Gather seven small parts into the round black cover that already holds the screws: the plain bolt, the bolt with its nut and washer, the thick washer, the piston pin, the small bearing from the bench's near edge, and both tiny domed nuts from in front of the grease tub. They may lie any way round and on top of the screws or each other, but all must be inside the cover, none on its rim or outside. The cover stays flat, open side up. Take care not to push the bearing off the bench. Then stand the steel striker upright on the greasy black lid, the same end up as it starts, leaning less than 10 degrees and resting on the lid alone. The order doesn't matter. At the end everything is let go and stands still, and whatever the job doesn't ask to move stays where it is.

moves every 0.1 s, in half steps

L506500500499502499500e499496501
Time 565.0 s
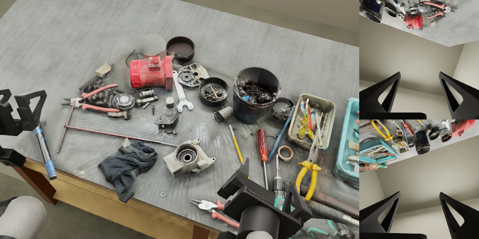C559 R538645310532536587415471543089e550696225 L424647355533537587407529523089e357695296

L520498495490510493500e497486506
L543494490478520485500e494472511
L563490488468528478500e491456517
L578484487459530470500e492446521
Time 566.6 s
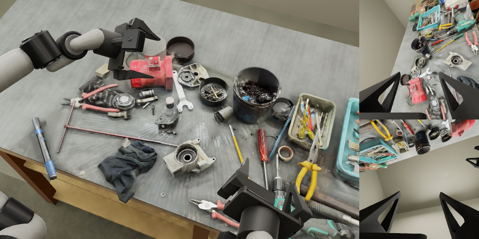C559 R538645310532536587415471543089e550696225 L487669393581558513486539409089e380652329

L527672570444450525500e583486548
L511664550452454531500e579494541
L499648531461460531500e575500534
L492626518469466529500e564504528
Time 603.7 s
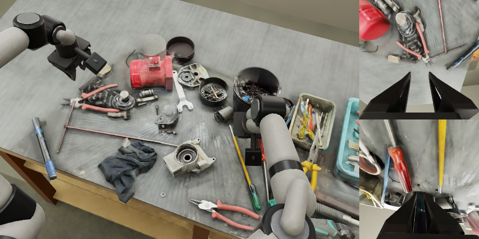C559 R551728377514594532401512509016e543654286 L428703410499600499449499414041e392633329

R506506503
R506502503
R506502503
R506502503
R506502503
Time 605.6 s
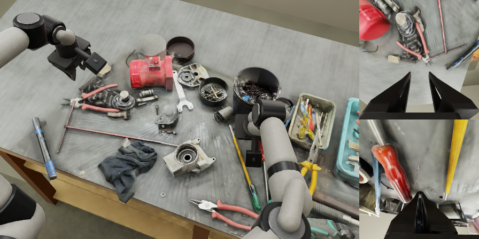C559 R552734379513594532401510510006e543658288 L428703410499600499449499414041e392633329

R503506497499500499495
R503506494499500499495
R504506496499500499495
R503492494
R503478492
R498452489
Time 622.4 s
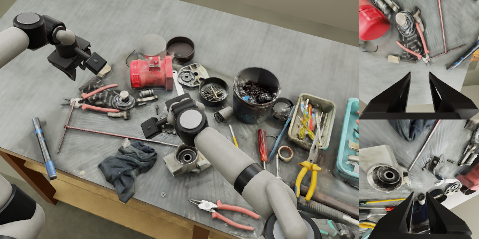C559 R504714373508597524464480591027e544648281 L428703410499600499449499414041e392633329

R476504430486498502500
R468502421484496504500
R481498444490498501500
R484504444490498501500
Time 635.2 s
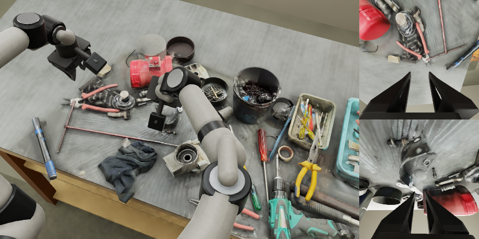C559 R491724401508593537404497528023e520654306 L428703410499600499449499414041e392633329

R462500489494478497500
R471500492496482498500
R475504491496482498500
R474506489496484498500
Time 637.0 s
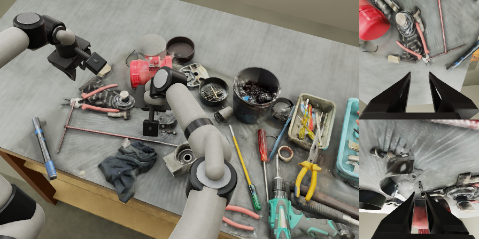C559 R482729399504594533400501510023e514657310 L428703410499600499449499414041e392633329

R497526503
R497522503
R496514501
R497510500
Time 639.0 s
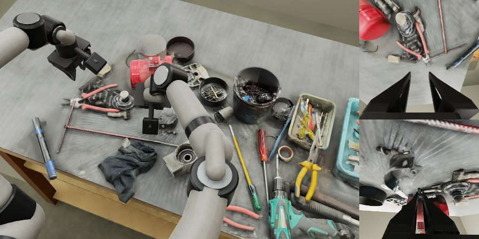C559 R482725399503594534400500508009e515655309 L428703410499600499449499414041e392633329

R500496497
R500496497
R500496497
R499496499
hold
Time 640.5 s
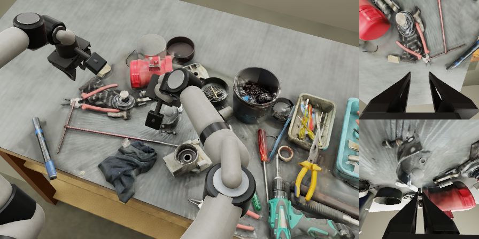C559 R493722402508592539408492538009e522654305 L428703410499600499449499414041e392633329

R552498515508536506492
R552502515510536507492
R552504515508536509492
R555506515508536509492
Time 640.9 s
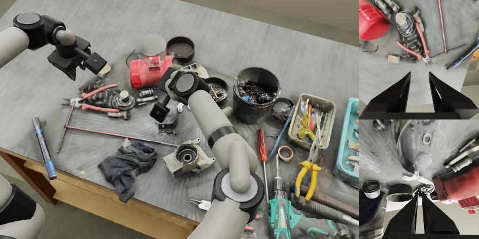C559 R502720406513589543421484559009e525654303 L428703410499600499449499414041e392633329

R552508515508536509492
R550506516508536509492
R550508516508536509492
R555512515508536509492
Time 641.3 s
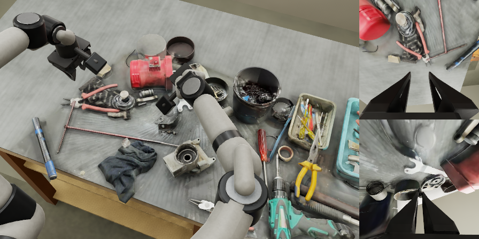C559 R511721410519588544438476574009e527656302 L428703410499600499449499414041e392633329

R553512516508538509492
R552514518508540509492
R543518517507534507492
R529520514505526509492
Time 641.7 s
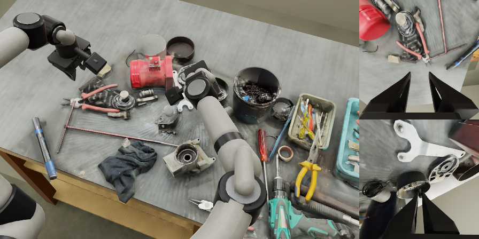C559 R520722413525586544457469585009e527659303 L428703410499600499449499414041e392633329

R525518509504522507492
R521512505504516504492
R515512505503514503492
R514512506503512503492
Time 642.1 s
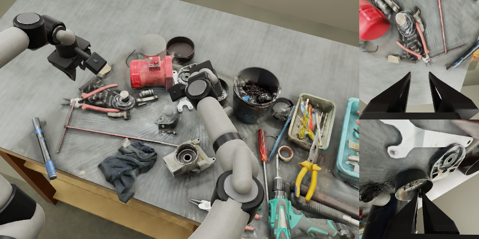C559 R524724414527586543468466588008e526661304 L428703410499600499449499414041e392633329

R514514506503512503492
R518512505503512503492
R518512505503512503492
R517510506504512502492
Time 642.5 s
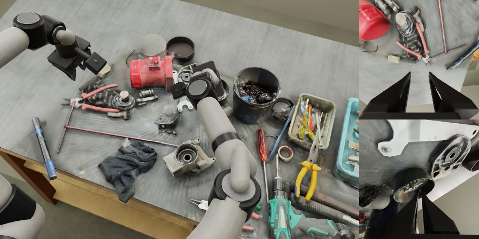C559 R526725415529586542475464590008e525662305 L428703410499600499449499414041e392633329

R513510505504510502492
R508508503503506503520
R508504503501504501520
R508502503503502500516
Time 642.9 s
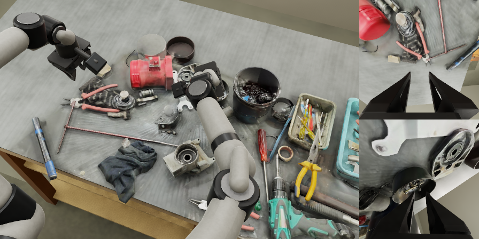C559 R527726415529586542478463590026e525663306 L428703410499600499449499414041e392633329

R506504503
R506504503
R504504502
R506500500
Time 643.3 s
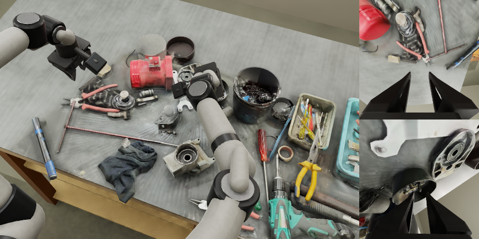C559 R527726416529586543478463590027e525663306 L428703410499600499449499414041e392633329

R504498502
hold
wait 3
R503486494
R503470489
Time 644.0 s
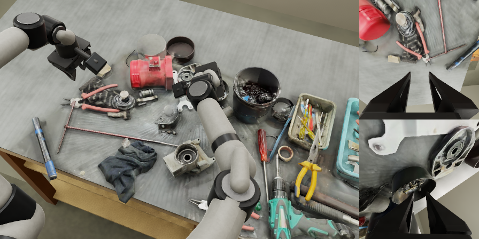C559 R528725416529585543478462590027e525663305 L428703410499600499449499414041e392633329

R475470476491500505500
R447476467481500509500
R429490462478498512500
R421496464480498513500
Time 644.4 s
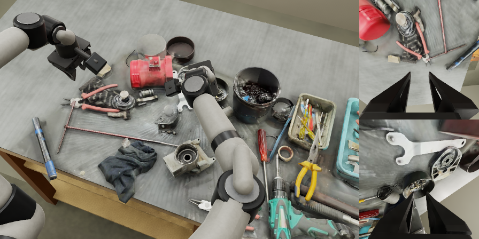C559 R521721411524590535481468593027e526659304 L428703410499600499449499414041e392633329

R422498463478498512500
R449498474486498508500
R446496474486496508500
R438500465481498512500
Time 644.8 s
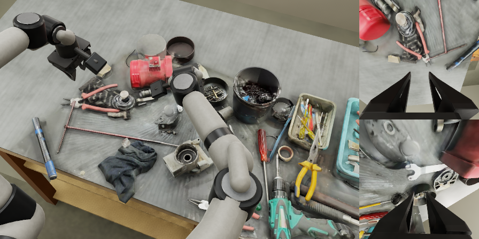C559 R510721405518595525483477596027e525658304 L428703410499600499449499414041e392633329

R429500462480498513500
R424504462480496513500
R424508462478498512500
R429510462480498513500
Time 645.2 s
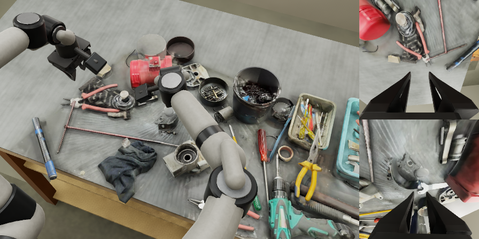C559 R497723397509599511485491598027e523658306 L428703410499600499449499414041e392633329

R449506474487496509500
R460508477488498508500
R463512475486500508500
R461512476486498508500
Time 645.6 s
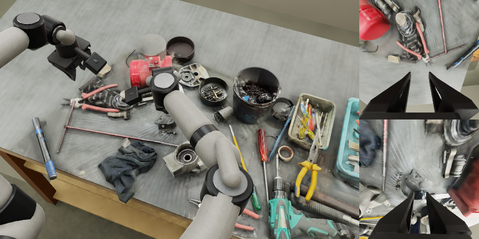C559 R490725394504600504484497599027e521658307 L428703410499600499449499414041e392633329

R465508480490498507500e486492505
R472508482491498505500e486488502
R486504491
R492504497
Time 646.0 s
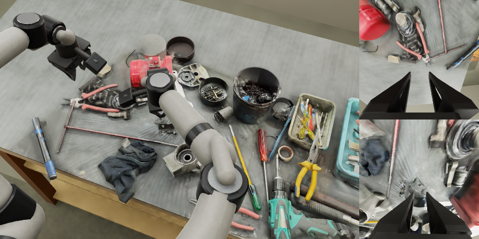C559 R485726392500600499484501599027e519658308 L428703410499600499449499414041e392633329

R496510496
R499514496
R500514497
R500518497
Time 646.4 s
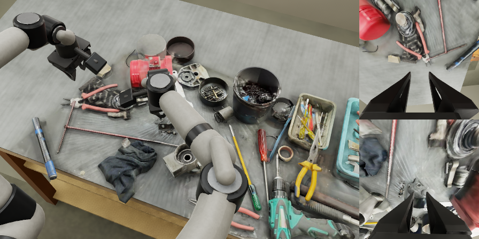C559 R486727392500600500485500599027e519658308 L428703410499600499449499414041e392633329

R497516494
R496510493e493492501
R496504496e492490500
R496498498
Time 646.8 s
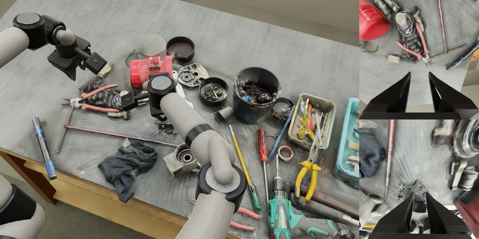C559 R487730391501600499484502599027e519658308 L428703410499600499449499414041e392633329

R493496498
R493498498
R494498497
R494498500
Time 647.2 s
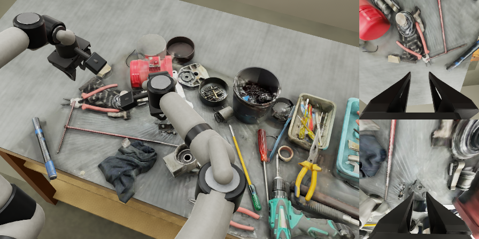C559 R486729391501600499484501599027e518658308 L428703410499600499449499414041e392633329

hold
hold
hold
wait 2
R499512496500502503500
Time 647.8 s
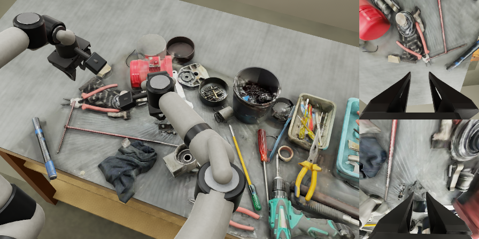C559 R485729391500600499483501599027e518658308 L428703410499600499449499414041e392633329

R495524494
R497530494
R503532494
R503524497
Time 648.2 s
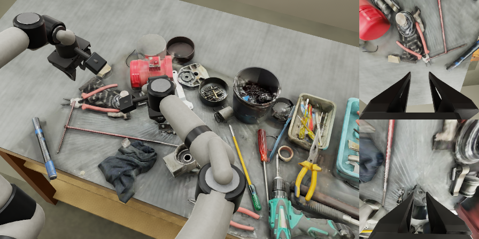C559 R485733391499600499483501599027e518659308 L428703410499600499449499414041e392633329

R501518499
R504516499
R503514500
R504510499500500500473
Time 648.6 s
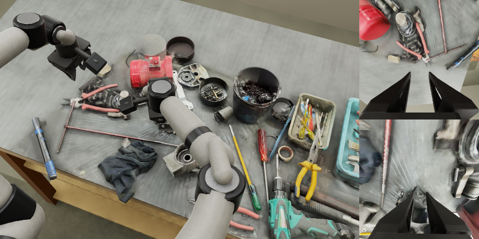C559 R485734391498600499484501599020e518660308 L428703410499600499449499414041e392633329

R503508500500498500473
R501508499500498500487
R501506499499500499487
R501506499499500499487
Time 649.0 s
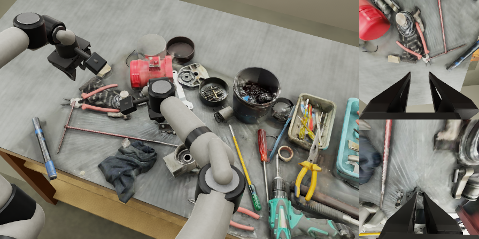C559 R485735391498600499483501599014e518660308 L428703410499600499449499414041e392633329

R504492499
R506476500
R504452499
R500430500
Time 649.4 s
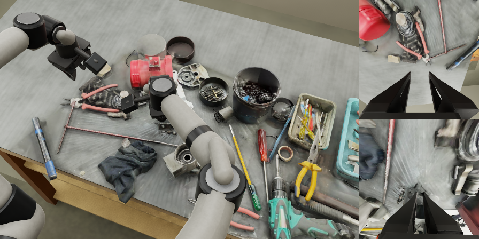C559 R486731391499600498484502599014e519659308 L428703410499600499449499414041e392633329

R496446501
R492476500
R493494495
R495496494
R495496494
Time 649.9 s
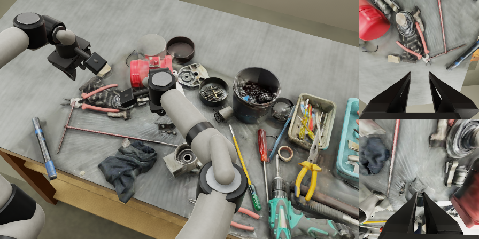C559 R486726391499600499483501599014e519656307 L428703410499600499449499414041e392633329

R493496495
R496496498
hold
hold
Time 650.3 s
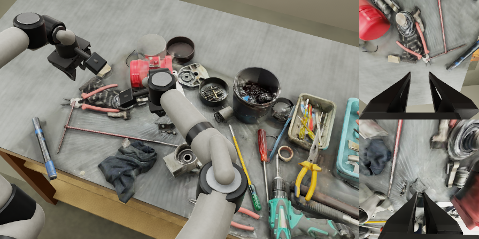C559 R486726391499600498483502599014e519656307 L428703410499600499449499414041e392633329

hold
R522486515510502499490
R546476529517506498490
R566474542524508497490
R571480544524506497490
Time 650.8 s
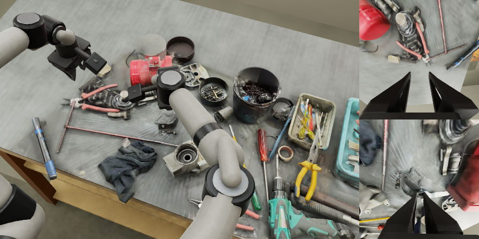C559 R493723395500600508486492599014e522655305 L428703410499600499449499414041e392633329

R572484542524506497490
R548490529517504498490
R553498527516506496490
R561502536521506497490
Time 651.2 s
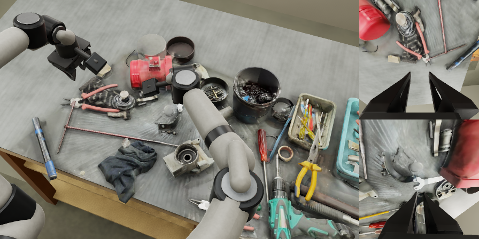C559 R503720402502598521489479597014e525655303 L428703410499600499449499414041e392633329

R572500542524508497490
R557502526514506498490
R551510523514506498490
R548514529519504496490
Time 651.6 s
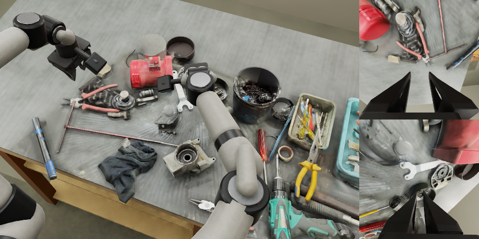C559 R513720408504595532492468594014e528657302 L428703410499600499449499414041e392633329

R550516527517504498490
R547514522513506499490
R538510517511504498490
R526512514509502497490
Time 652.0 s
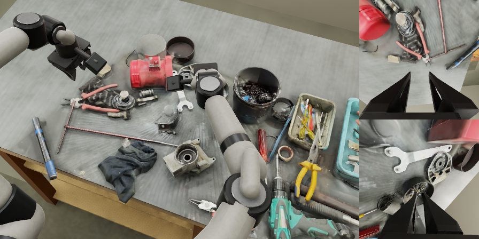C559 R520723411505592540494461592014e529659302 L428703410499600499449499414041e392633329

R522514512509502497490
R521514511507502499490
R515512508506502497490
R518510508506502497490
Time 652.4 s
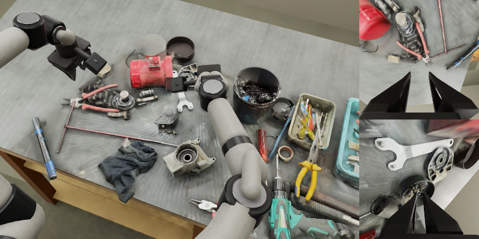C559 R522725413506590543495458590014e529661302 L428703410499600499449499414041e392633329

R517510509506502497490
R518512508506502497490
R517510506504502499490
R511504506504502499514
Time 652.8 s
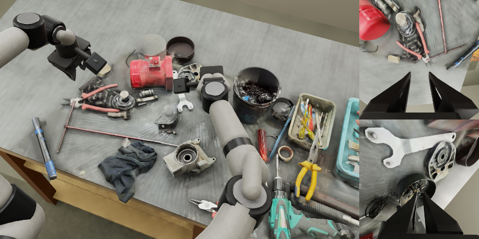C559 R524726413507589544495456590014e530662302 L428703410499600499449499414041e392633329

R510502505504500499513
R506502503503500500511
R504502502
R506502503
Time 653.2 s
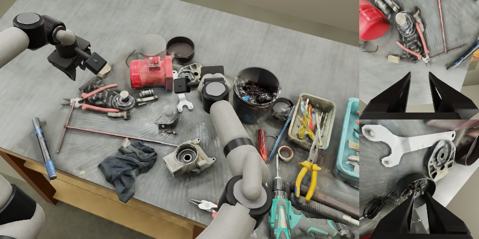C559 R524726414507589545496455589025e530662302 L428703410499600499449499414041e392633329

R506502503
R503500503
hold
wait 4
R497486494
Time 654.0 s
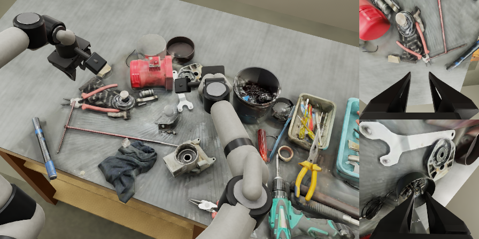C559 R525726414507589546495454589025e530662302 L428703410499600499449499414041e392633329

R495470491
R481468474490506510500
R466470461481514521500
R458482452478516526500
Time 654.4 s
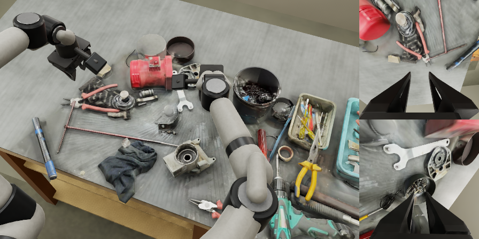C559 R521722409501592539505461592025e532659300 L428703410499600499449499414041e392633329

R460488448478516526500
R461490449476516527500
R461490449476516527500
R460498448476514527500
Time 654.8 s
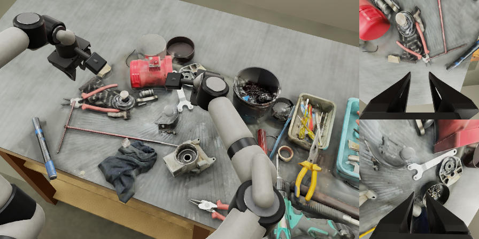C559 R513721399486596524521479595025e534657298 L428703410499600499449499414041e392633329

R457502447476514527500
R458504446476516527500
R457506445475516529500
R457512445475514529500
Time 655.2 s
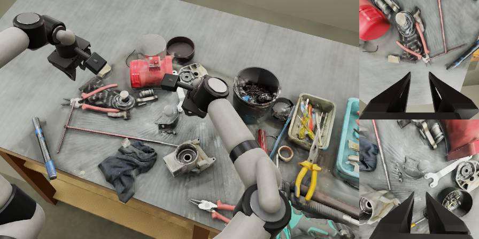C559 R505721389470595513534498594025e536658296 L428703410499600499449499414041e392633329

R461512449476514527500
R472508464484508518500
R477508469487506515500
R474508469485508516500
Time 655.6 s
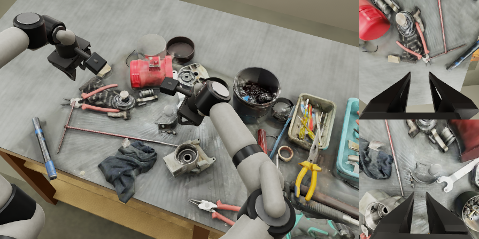C559 R501723384460591507539510591025e538659295 L428703410499600499449499414041e392633329

R477510469485508516500
R480508475488506514500
R487504483491504508500
R488508490496500504500
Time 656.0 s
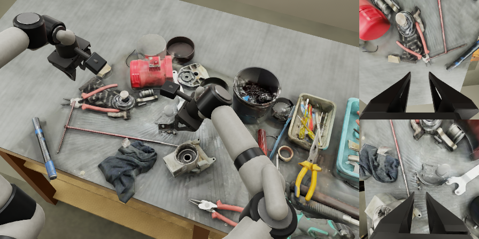C559 R498725380453588502543520588025e539661294 L428703410499600499449499414041e392633329

R488510492
R486512494
R486512494
R486512494
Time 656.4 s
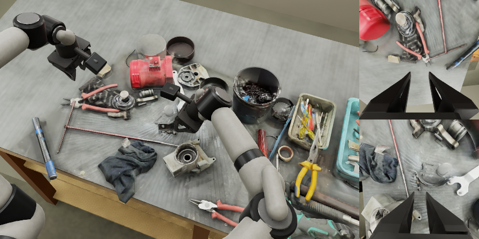C559 R498727380453588503543521588025e539662294 L428703410499600499449499414041e392633329

R486510494
R486504494
R489502494
R490502495
R490500495
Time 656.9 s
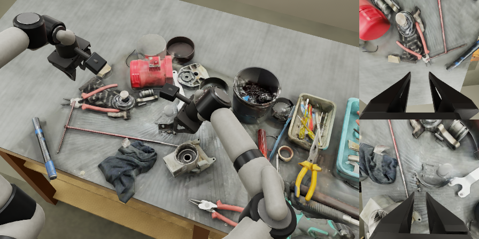C559 R498727380453588503543521588025e539663294 L428703410499600499449499414041e392633329

R490500495
R493500495
R493500495
R496502496
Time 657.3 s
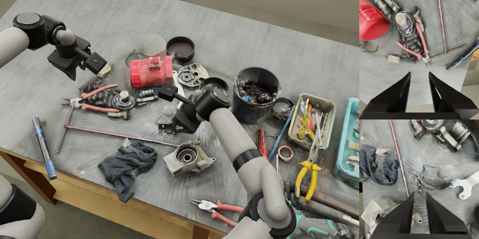C559 R496727380452588502542521588025e539663294 L428703410499600499449499414041e392633329

hold
hold
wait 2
R499512499
R494524497500502500500
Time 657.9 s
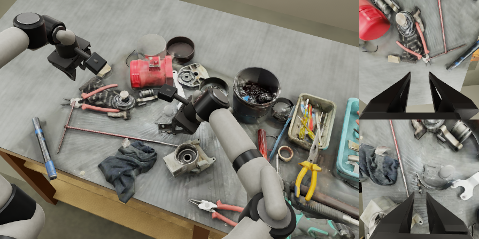C559 R496729379452588502543521588025e539663294 L428703410499600499449499414041e392633329

R494530497
R493528498
R497516503
R500512503
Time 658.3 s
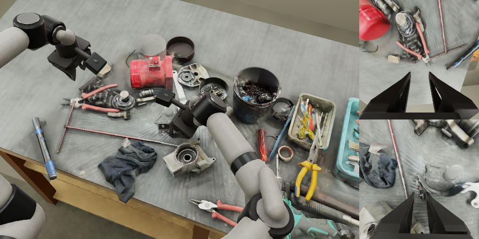C559 R494733378451587501542522588025e539666295 L428703410499600499449499414041e392633329

R504508504
R506508503
R504506504500500500475
R506504503500500500475
